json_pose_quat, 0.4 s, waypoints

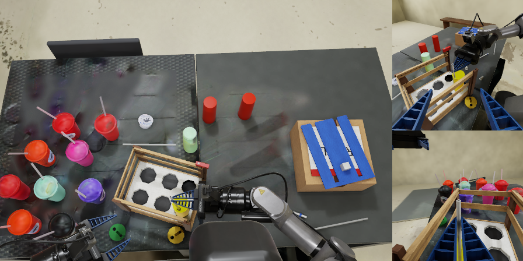R 288 99 192, 6 99 -9, 100 -6 -2, 6. L 184 249 317, 50 -80 -34, -85 -53 0, 75. Camera 67 30 1308, 38 -1 -92, -3 -100 -1
{"right": {"position": [0.288, 0.099, 0.192], "rotation": [0.469, -0.543, -0.499, -0.486], "gripper": 0.006}, "left": {"position": [0.184, 0.249, 0.317], "rotation": [0.279, 0.717, -0.395, 0.502], "gripper": 0.075}}

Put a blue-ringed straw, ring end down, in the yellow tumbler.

{"right": {"position": [0.288, 0.099, 0.191], "gripper": 0.024}, "left": {"position": [0.183, 0.244, 0.307], "rotation": [0.275, 0.720, -0.398, 0.497], "gripper": 0.071}}
